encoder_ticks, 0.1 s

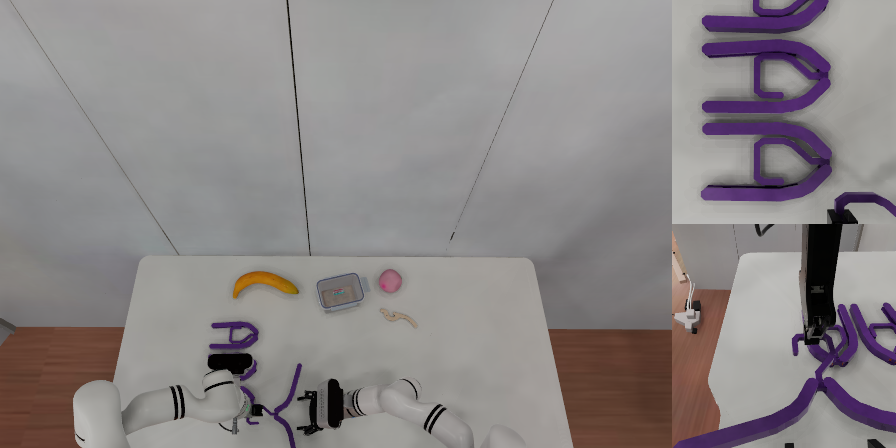R joints 33 107 -133 -72 -100 -46 116, 269 43 58, 1 67 -74, 100 0 1, 64. L joints -51 -82 153 96 116 65 -253, 268 179 61, 3 -2 -100, 0 -100 2, 6. Camera 67 -22 1351, 50 -1 -87, -1 -100 1
2429,3267,538,1228,907,1522,3369,64,1467,1111,3790,3138,3372,2787,-827,6

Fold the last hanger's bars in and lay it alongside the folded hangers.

2447,3278,533,1236,893,1520,3396,64,1468,1111,3790,3138,3374,2787,-827,0
